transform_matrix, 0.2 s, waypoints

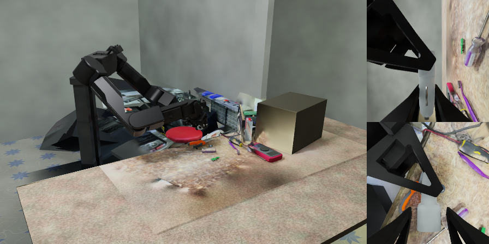R 563 -67 122, 30 41 -86, 86 -50 6, 48. L 585 -37 119, 35 -94 4, 6 -2 -100, 18. Camera 642 -1830 793, -9 93 -34, 100 10 0
right matrix: 0.405 0.863 0.301 0.563 0.762 -0.501 0.410 -0.067 0.505 0.064 -0.861 0.122; gripper: 0.048
left matrix: -0.935 0.061 0.349 0.585 -0.351 -0.022 -0.936 -0.037 -0.050 -0.998 0.042 0.119; gripper: 0.018

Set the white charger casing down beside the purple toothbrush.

right matrix: 0.405 0.863 0.301 0.563 0.763 -0.501 0.410 -0.067 0.504 0.064 -0.861 0.122; gripper: 0.007
left matrix: -0.935 0.062 0.349 0.585 -0.351 -0.021 -0.936 -0.037 -0.051 -0.998 0.041 0.119; gripper: 0.012
